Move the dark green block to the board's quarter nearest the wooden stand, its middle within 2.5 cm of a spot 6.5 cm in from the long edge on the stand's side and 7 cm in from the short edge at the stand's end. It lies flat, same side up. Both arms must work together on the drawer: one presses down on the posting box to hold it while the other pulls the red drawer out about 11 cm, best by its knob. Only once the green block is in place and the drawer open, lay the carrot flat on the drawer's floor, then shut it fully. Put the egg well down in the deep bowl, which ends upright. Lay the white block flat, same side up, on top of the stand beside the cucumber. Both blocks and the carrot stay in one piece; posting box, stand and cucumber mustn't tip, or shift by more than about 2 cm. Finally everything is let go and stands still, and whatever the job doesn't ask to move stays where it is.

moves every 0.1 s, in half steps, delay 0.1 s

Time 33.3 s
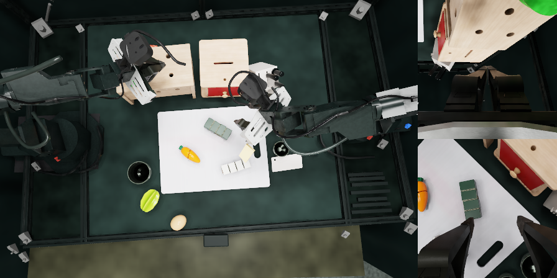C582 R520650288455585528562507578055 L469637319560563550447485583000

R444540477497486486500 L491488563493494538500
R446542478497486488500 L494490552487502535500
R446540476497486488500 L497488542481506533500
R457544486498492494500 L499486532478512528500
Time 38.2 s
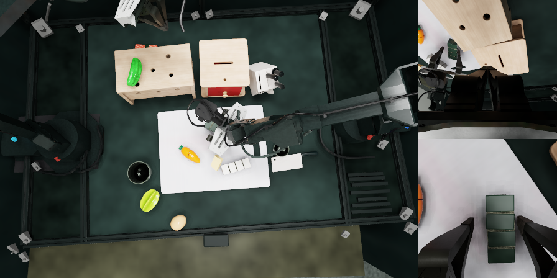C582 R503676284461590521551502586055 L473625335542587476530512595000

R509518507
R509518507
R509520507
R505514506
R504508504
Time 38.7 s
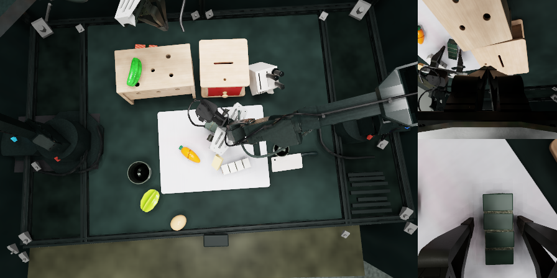C582 R504677284463590521551501586055 L473625335542587476530512595000

R502504502
hold
hold
hold
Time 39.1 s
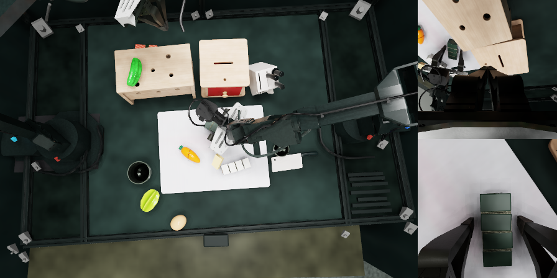C582 R504678285463591521551501586055 L473625335542587476530512595000

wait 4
R500500500500500500495
R500500500500500500495
R500500500500500500492
R500500500500500500492
R500500500500500500492
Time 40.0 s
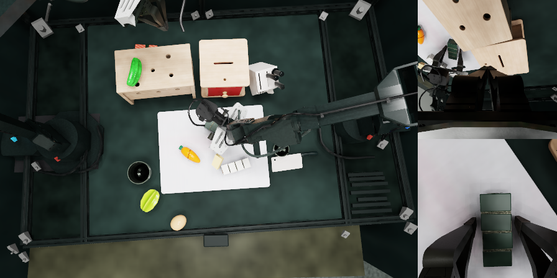C582 R504678285463591521552501586047 L473625335542587476530512595000

R500498500500500500492
R500500500500500500492
R500500500500500500492
R500500502500500500493
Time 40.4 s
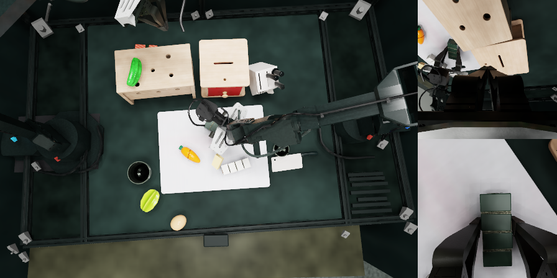C582 R504678285463591521552501586036 L473625335542587476530512595000

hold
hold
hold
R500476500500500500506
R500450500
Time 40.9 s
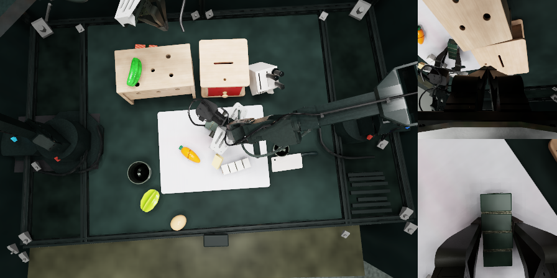C582 R504678285464591521552501586034 L473625335542587476530512595000

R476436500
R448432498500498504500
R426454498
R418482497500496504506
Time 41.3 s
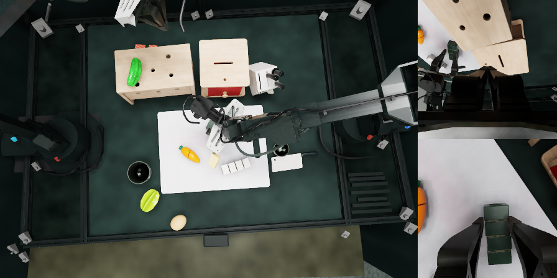C582 R500671285465591522551499586031 L473625335542587476530512595000

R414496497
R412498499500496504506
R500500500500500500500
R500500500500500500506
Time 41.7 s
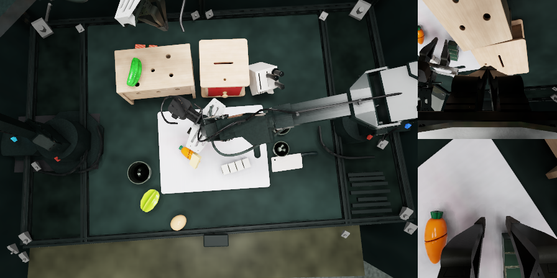C582 R488672285465591521550499587026 L473625335542587476530512595000

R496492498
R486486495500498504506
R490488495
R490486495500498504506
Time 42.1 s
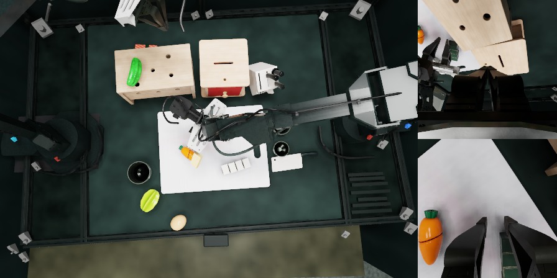C582 R489673286466591521550498587022 L473625335542587476530512595000

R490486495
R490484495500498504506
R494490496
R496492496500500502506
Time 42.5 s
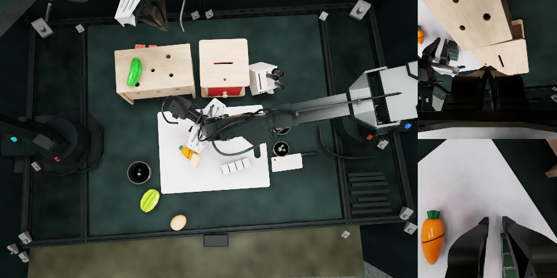C582 R488672286465591521550499587017 L473625335542587476530512595000

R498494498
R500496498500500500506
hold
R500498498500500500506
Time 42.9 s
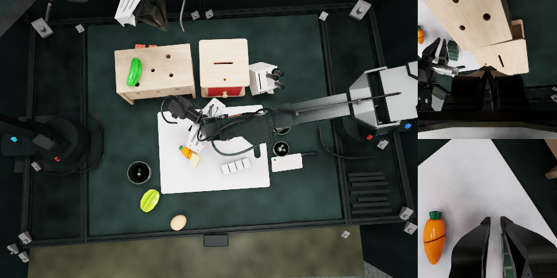C582 R488672286465591521550499587013 L473625335542587476530512595000

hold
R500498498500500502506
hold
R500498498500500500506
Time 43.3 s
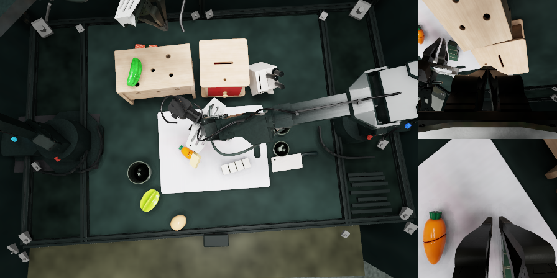C582 R488672286464591521550499587009 L473625335542587476530512595000

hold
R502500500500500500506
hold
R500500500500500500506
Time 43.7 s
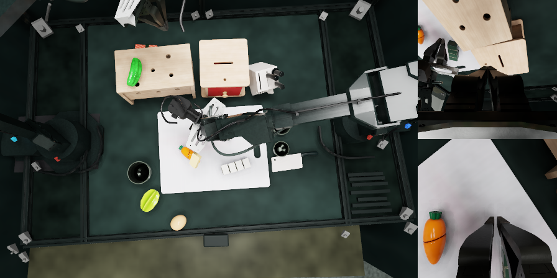C582 R488672285464591521550499587004 L473625335542587476530512595000

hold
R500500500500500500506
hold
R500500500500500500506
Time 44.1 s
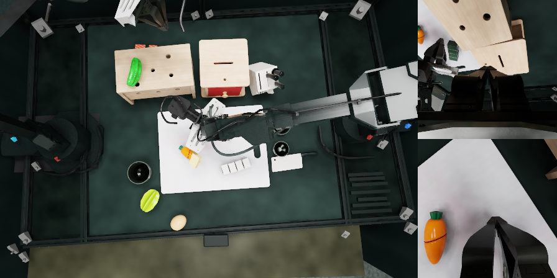C582 R488672285464591521550499587000 L473625335542587476530512595000

hold
R510478497500500502540
R520458496500498502540
R535444495500498502540
R541440493500498502524
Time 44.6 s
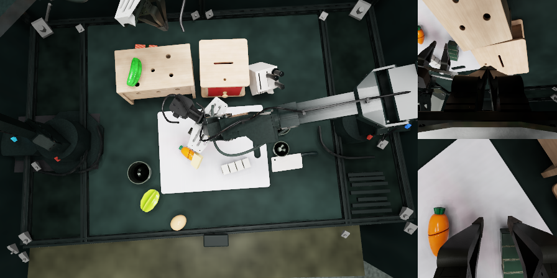C582 R490667285463590521549500587038 L473625335542587476530512595000

R553454492500498500511
R563474487
R545490492
R541502491
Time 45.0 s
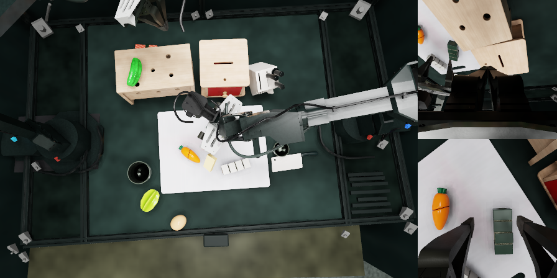C582 R498658283461590520548501588055 L473625335542587476530512595000

R543510493500500500500
R543512493
R533510495
R518518499
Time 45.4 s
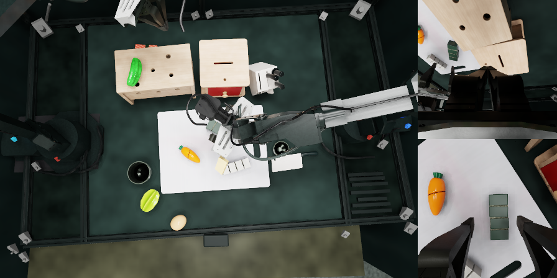C582 R505658281461590520548501588055 L473625335542587476530512595000

R508526503
R504530504
R504530504
R504532504
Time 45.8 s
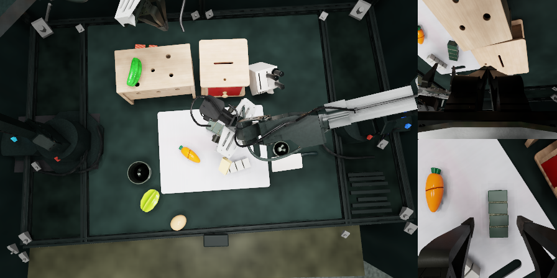C582 R506660281460589520548502588055 L473625335542587476530512595000

R504534504
R502534504
R502530504
R504528504
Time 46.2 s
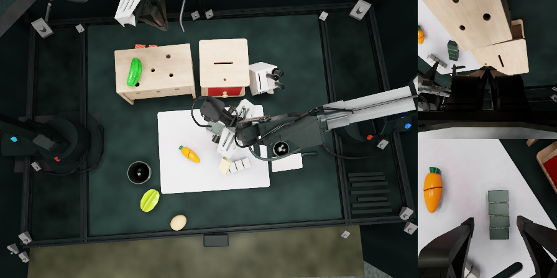C582 R506661281459589520547502588055 L473625335542587476530512595000

R504526504
R504524504
R506522504
R504520504
R504516504
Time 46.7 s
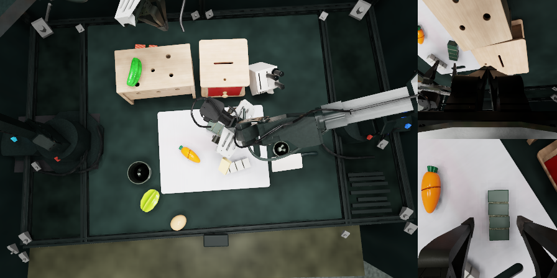C582 R506663281460589520547502588055 L473625335542587476530512595000

R502510504
R500506502
hold
hold
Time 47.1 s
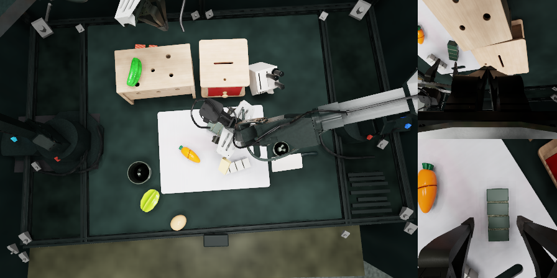C582 R506665281461590520547501588055 L473625335542587476530512595000

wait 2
R500514506
R501534510
R499540510500498500500
R497538510
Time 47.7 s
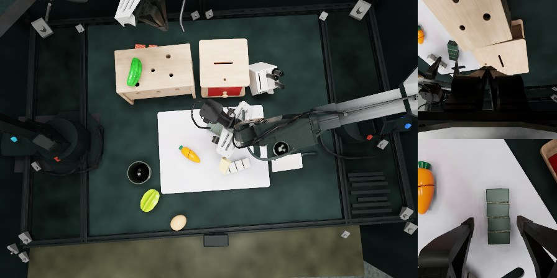C582 R506668282461590520547501588055 L473625335542587476530512595000

R497524508
R498520506
R498518506
R496520504
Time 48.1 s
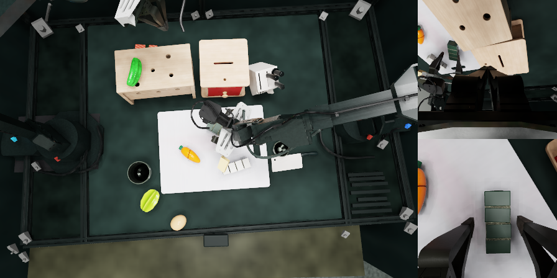C582 R506673283461590520546501589055 L473625335542587476530512595000

R498514506
R498512506
R498512506
R498516504
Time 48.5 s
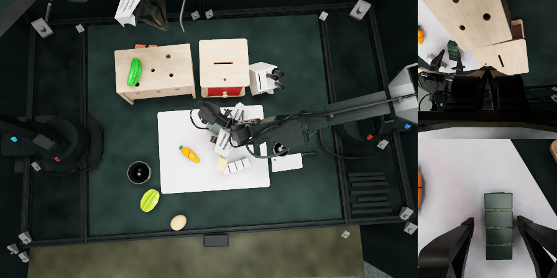C582 R505675283461590520546501589055 L473625335542587476530512595000

R500516504
R500510504
R500504504
R500500504
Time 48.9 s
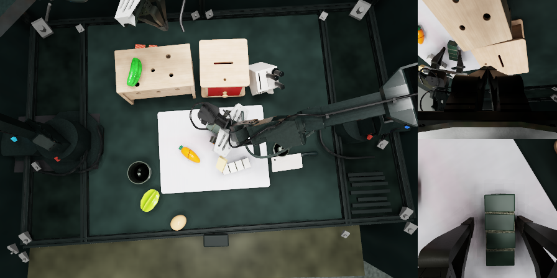C582 R505678283461590520546501589055 L473625335542587476530512595000

R500498504
hold
R502498504
hold
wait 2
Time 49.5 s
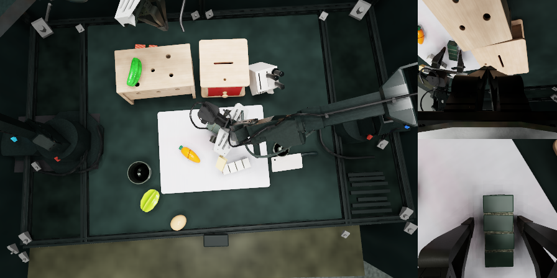C582 R505678284461590520547501588055 L473625335542587476530512595000

hold
R500474500
R500452500
R504436496
R505430490
R499468492
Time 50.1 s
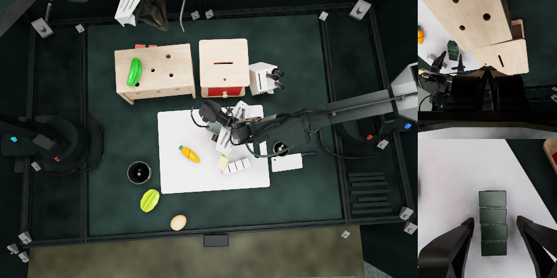C582 R507673284463591521547499588055 L473625335542587476530512595000

R491498493
R487510493
R490520495
R492524497
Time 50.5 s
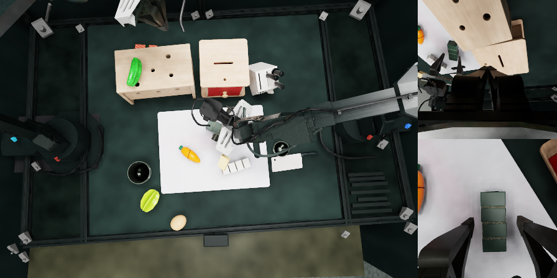C582 R506671284461590520547501588055 L473625335542587476530512595000

R494524498
R496518498
R498516498
R496516500
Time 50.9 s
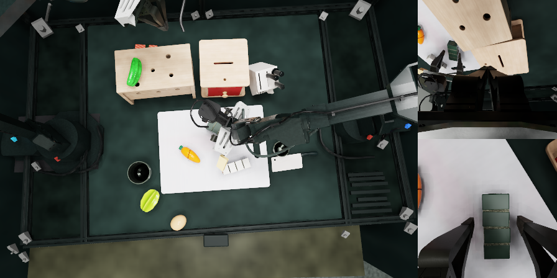C582 R505674284461590520547501588055 L473625335542587476530512595000

R496520500
R496520500
R496514502
R498506502
